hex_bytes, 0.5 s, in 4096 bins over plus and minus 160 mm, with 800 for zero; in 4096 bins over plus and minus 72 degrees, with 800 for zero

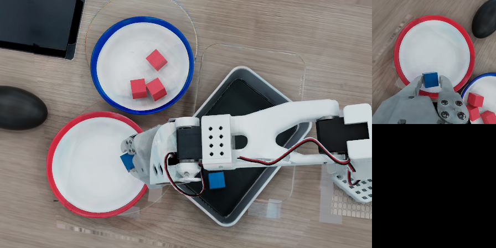R -72 607 78, -45 89 -1, -37 -18 91, 21. Camera 666, 0 98 20, 100 0 0

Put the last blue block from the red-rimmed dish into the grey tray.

2AA6565DB820775A1EEC2
